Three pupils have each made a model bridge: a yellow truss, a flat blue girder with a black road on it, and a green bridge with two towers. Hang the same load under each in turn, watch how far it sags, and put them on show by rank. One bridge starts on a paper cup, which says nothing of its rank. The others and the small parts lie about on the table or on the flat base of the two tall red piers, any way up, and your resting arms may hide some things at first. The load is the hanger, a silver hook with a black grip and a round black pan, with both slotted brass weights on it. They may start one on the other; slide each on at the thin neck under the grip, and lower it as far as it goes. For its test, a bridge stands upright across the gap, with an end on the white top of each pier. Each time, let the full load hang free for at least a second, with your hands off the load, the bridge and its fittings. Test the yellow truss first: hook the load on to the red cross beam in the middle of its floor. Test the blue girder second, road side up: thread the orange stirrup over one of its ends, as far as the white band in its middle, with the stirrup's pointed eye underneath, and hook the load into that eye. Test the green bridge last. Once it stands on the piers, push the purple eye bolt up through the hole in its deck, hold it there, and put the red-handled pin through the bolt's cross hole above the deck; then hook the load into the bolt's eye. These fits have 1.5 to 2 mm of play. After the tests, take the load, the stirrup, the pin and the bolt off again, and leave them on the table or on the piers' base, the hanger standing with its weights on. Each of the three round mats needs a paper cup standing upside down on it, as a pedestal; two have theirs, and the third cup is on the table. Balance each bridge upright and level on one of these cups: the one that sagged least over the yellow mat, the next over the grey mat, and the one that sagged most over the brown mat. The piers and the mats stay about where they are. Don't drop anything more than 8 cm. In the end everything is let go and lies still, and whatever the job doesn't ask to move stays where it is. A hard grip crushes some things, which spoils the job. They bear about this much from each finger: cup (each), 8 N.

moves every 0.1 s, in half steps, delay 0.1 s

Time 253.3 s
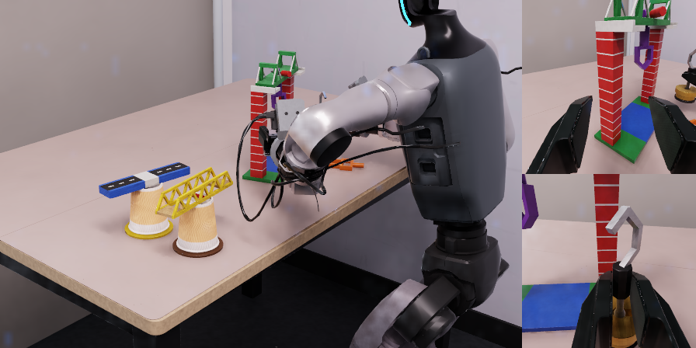C521 R534615631408501538538501592013e619616598 L511606582474493596596501527048e525582505

R442504450500454500490
R442508468500466502490
R444506482500478502490
R442500498500490502490
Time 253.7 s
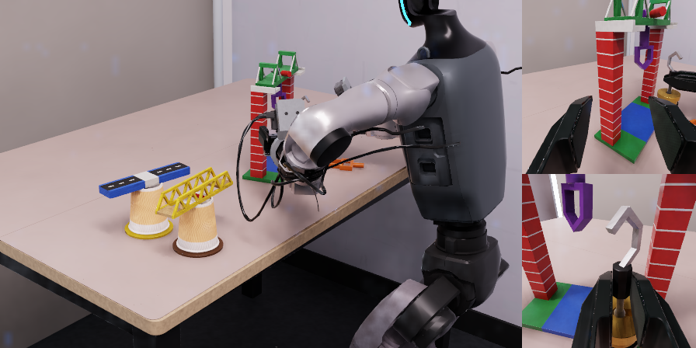C521 R524616624401501515515500599013e613616604 L511606582474493596596501527048e525582505

R441498504
R439498504
R441500500
R447500491
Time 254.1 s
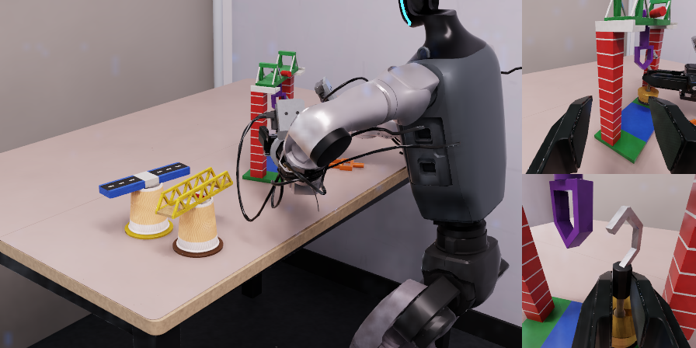C521 R513616624401501511511501599013e603617606 L511606582474493596596501527048e525582505

R452498485
R469496488
R483490494
R494488497
